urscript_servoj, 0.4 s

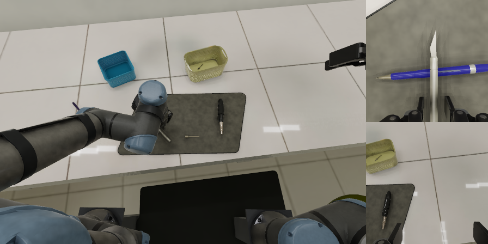R joints -73 -54 -112 -78 82 15, 371 -361 418, 46 0 -89, 1 -100 0, 87. L joints -102 -97 -134 -35 95 -57, 382 109 23, 8 7 -99, 70 -71 1, 29. Camera 74 -1 748, 43 1 -90, 1 -100 -1
servoj([-1.2695, -0.9357, -1.9463, -1.3656, 1.4382, 0.2580]) # right
rq_move(1) # right
servoj([-1.7724, -1.6993, -2.3439, -0.6128, 1.6573, -0.9891]) # left
rq_move(172) # left

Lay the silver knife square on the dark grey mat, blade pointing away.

servoj([-1.7698, -1.7000, -2.3441, -0.6123, 1.6593, -0.9872]) # left
rq_move(255) # left
